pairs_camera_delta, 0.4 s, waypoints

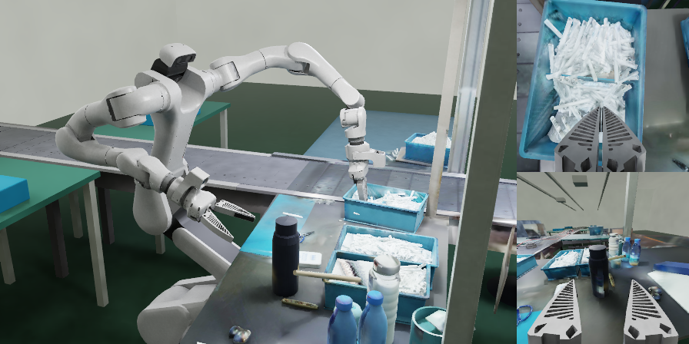R -49 159 1450, 84 48 -25, -44 35 -83, 119. L 397 122 1913, 17 95 27, -38 31 -87, 3. Base. Camera 824, 0 -94 -34

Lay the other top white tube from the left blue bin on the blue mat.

R: position x=+0 y=+0 z=+0 | L: position x=+3 y=-45 z=-18 rotation rx=-0.1 ry=+0.3 rz=-0.4 grip=-3 | base forward=+0 left=+0 turn_left=+0.0
